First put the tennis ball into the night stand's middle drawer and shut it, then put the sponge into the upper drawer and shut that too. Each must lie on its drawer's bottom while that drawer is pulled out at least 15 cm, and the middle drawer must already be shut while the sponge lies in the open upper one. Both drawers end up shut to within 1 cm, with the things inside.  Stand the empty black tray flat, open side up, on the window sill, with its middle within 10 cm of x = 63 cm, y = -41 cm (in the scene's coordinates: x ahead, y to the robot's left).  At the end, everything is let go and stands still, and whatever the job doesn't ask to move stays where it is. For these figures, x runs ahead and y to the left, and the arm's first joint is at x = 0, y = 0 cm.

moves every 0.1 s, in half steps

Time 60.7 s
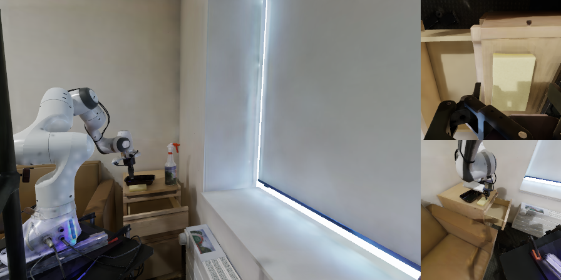C507 R370622597513599504466500594090e341494495

R498500496
hold
hold
hold
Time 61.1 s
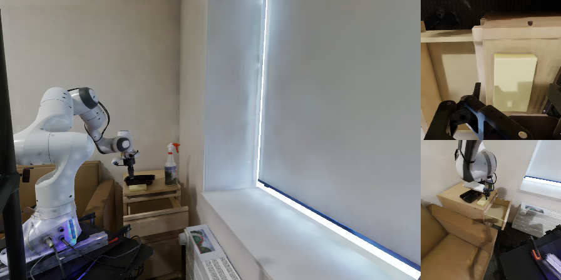C507 R370622596513599504466501594090e341494495

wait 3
R503520506500500500493
R503538508500502500493
R506554511500502500495
R509562514
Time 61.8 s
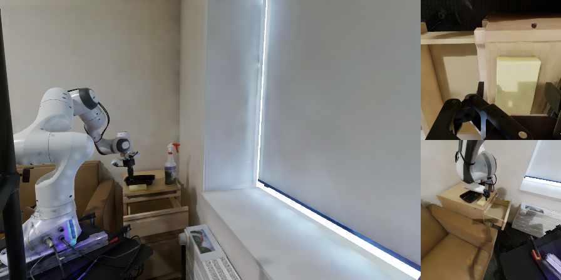C507 R370624594513599503466502594082e340495496

R509562520
R509548528
R508542532507500501500
R507538534507500501500
